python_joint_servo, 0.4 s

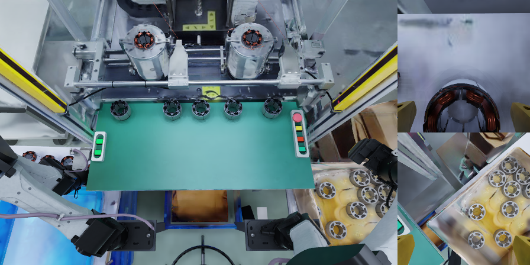R joints -55 66 51 -49 -6 -13, 169 -440 356, 34 -28 -90, -65 -76 0, 85. L joints 52 140 36 29 22 51, 220 417 34, 44 -3 -90, -4 -100 1, 85. Camera 45 -3 944, 34 1 -94, -1 -100 -1
right.servo_j([-0.966, 1.155, 0.883, -0.859, -0.107, -0.233])
right.gripper.move(0.085)
left.servo_j([0.904, 2.445, 0.634, 0.508, 0.375, 0.887])
left.gripper.move(0.085)

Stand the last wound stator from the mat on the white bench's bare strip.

right.gripper.move(0.086)
left.servo_j([0.940, 2.325, 0.578, 0.459, 0.373, 0.931])
left.gripper.move(0.086)
